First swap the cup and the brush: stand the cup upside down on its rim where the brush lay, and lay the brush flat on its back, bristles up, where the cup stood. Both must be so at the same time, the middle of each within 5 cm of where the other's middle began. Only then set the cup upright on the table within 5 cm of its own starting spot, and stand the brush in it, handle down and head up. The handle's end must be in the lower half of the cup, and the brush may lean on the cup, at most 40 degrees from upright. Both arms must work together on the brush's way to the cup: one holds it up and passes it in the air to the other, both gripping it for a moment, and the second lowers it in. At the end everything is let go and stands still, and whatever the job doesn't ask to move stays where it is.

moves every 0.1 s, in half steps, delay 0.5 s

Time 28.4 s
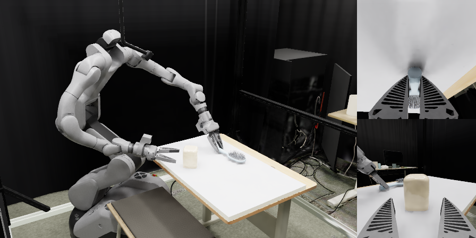C520 R496707663599511488488500401119e348652645 L559717702539580455575500566028e485616805

L498502501500500500505
hold
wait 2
L499490503
L499478503503500501500
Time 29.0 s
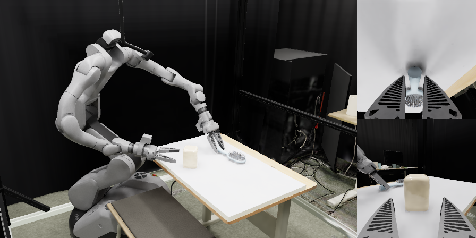C520 R496707663599511488488500401119e348652645 L560717702540580455575500566047e485616805

L497468503503500503500
L497460499502500506500
L497466499
L500474500
L496488499
L497494499
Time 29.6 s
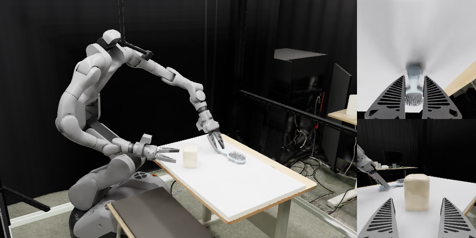C520 R496707663599511488488500401119e348652645 L560715703540581456575499566047e485615806

L496498499
L496498499
L495498498
L495498498
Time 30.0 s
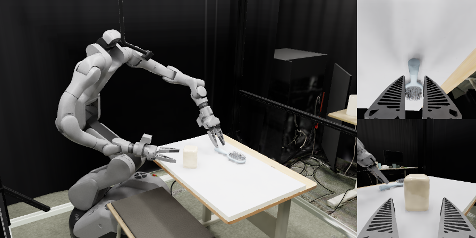C520 R496707663599511488488500401119e348652645 L560709703538582457575500566047e486613806

hold
hold
hold
hold
hold
